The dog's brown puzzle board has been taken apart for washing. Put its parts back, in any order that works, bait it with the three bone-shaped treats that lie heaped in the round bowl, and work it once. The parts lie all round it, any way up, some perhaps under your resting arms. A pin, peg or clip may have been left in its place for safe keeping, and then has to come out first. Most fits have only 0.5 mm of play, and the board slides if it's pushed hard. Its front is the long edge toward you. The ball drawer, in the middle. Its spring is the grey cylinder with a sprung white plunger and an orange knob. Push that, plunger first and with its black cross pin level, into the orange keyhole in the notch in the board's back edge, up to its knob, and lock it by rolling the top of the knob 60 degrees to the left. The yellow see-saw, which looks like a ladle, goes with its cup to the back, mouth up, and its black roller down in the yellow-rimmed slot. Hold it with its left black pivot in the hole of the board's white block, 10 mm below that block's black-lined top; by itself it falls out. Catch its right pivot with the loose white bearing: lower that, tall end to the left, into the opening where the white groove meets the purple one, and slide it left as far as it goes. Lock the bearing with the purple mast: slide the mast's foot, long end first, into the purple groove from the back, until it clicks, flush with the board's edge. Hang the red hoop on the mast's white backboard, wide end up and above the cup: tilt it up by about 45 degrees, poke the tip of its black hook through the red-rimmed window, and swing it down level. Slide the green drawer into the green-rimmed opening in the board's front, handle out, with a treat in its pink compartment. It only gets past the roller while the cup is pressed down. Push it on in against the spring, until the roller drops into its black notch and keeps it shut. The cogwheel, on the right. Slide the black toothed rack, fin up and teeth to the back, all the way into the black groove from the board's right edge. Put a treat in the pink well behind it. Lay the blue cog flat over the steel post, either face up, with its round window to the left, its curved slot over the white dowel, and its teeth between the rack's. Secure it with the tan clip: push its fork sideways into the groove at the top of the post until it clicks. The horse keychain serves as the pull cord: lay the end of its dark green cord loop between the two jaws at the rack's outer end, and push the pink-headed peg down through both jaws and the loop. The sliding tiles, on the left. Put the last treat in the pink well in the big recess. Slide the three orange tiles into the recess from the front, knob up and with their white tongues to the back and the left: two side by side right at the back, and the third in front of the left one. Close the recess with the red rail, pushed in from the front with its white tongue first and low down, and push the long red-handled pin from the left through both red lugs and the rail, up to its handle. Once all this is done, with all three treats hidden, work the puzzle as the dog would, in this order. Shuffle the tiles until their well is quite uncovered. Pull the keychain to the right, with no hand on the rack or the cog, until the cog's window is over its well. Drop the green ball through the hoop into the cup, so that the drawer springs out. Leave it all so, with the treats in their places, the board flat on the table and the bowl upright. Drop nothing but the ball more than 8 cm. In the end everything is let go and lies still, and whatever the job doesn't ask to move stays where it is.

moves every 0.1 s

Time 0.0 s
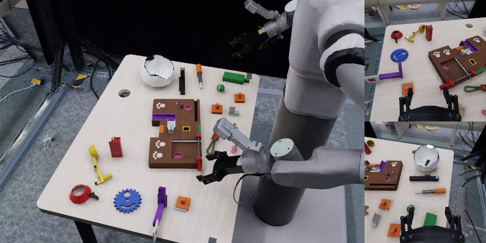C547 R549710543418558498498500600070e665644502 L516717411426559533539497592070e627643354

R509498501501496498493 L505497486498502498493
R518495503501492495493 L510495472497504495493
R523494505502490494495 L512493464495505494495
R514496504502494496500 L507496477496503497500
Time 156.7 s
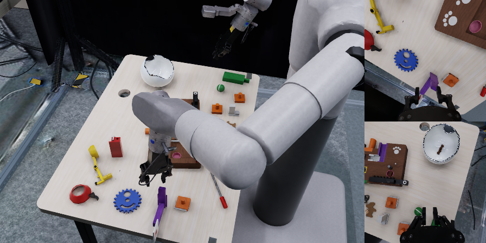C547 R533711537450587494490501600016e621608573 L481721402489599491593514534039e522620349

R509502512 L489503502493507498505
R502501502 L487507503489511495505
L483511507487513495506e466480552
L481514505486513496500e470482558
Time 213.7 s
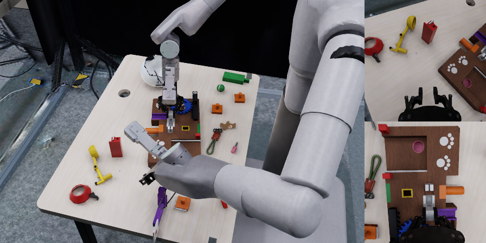C547 R491734479499597476400500501016e545625532 L476729415464580547566487574024e547636334

R500503500
R500504500
R500503499
R500502498
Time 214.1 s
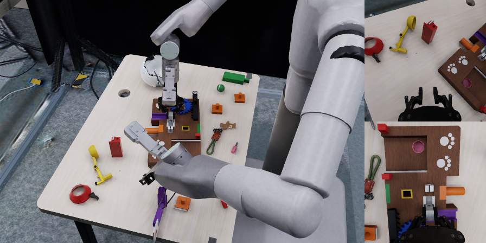C547 R491735479500597476400500501016e544625532 L476729415464580547566487574024e547636334

R500501497
R500501497
R500500496
R500500496
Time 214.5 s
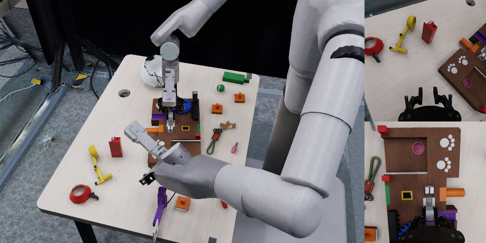C547 R491735478500597476400500501016e544626531 L476729415464580547566487574024e547636334

R500500497
hold
hold
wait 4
R500501500500500499514
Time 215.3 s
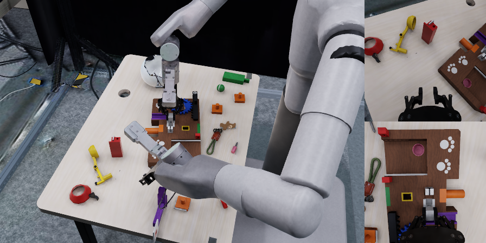C547 R491735477500597476400500501017e544626531 L476729415464580547566487574024e547636334

R500501500500500499514
R499500500500499500510
hold
hold
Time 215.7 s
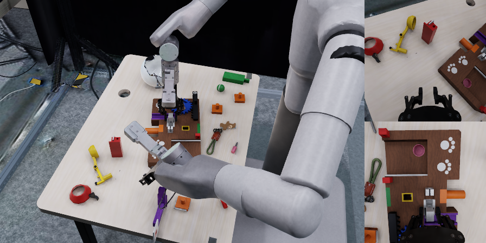C547 R491735477500597475400501501029e544626530 L476729415464580547566487574024e547636334

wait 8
R500486503
R500472506
R497468513500508501500
R497472518499515502500
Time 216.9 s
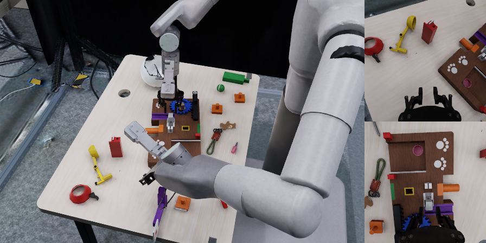C547 R491726480498597476400500507029e545621536 L476729415464580547566487574024e547636334

R499481519499518502500
R500487519499519501500
R501490517498519501500
R502493517498519501500e521511522
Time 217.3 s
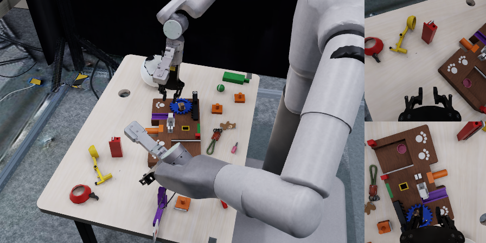C547 R490721486490597476405498530029e550620545 L476729415464580547566487574024e547636334

R503494517498519501500e522514520
R504494516498519500500
R504494517498519500500
R503494517498519501500
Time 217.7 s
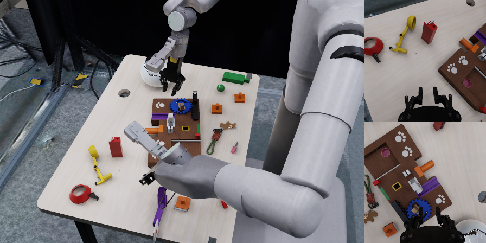C547 R490717493481596479418496557029e559625552 L476729415464580547566487574024e547636334

R504496517498519500500
R504497517498519500500
R504497517499518500500
R505498517498518500500
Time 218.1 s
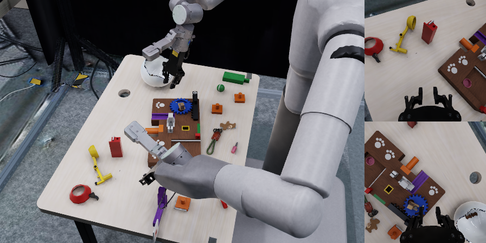C547 R489715500474595484436496576029e567631556 L476729415464580547566487574024e547636334

R504498516498519501500
R505500517498519500500e516510505
R506501515498518500500e513505505
R502499519500518501500
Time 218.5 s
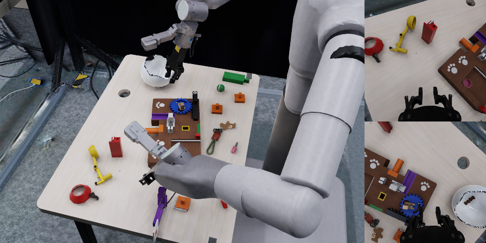C547 R490713507469594490458496591029e573635557 L476729415464580547566487574024e547636334

R502499517499519501496
R504501516498519500500
R504502516498518500500e508500505
R503501517499518501500e506496506
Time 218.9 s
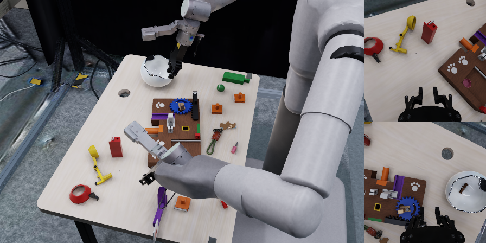C547 R490713512466594495481499598025e577638558 L476729415464580547566487574024e547636334

R502499519500518501500
R501499518499518501500
R502502516499517501500
R503502514499514501500
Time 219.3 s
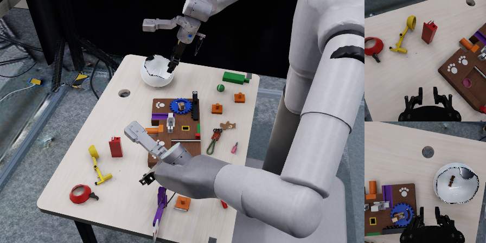C547 R490713520464593504509499600025e579639558 L476729415464580547566487574024e547636334

R503502510499511500500
R503501506500506499500
R502501505500505500500
R501501504499506500500
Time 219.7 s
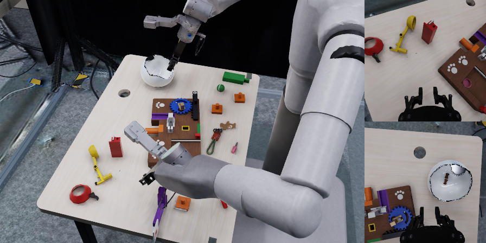C547 R490713522464593508518499598025e580639558 L476729415464580547566487574024e547636334

R502502505499506500500
R501501505499506500500
R502502505499506500500
R502501506500506500500
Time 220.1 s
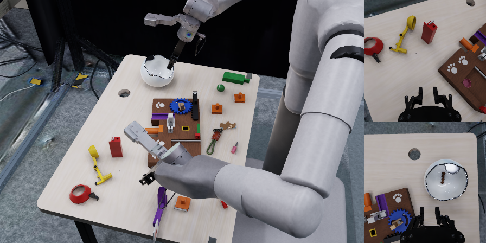C547 R490713525464593510527500596025e581640558 L476729415464580547566487574024e547636334

R502502503500504500500
hold
Re498495502
Re498495502
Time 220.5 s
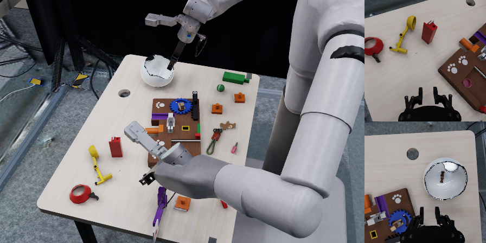C547 R490714524464593511530500596025e581640558 L476729415464580547566487574024e547636334

R501499502
R500499502
R501499502
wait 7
R500503512
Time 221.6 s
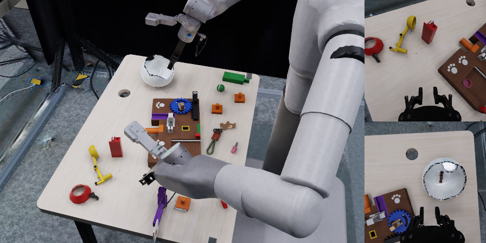C547 R491713525464593510529501596025e581639559 L476729415464580547566487574024e547636334

R500505522
R501506527
R502504516
R502504513
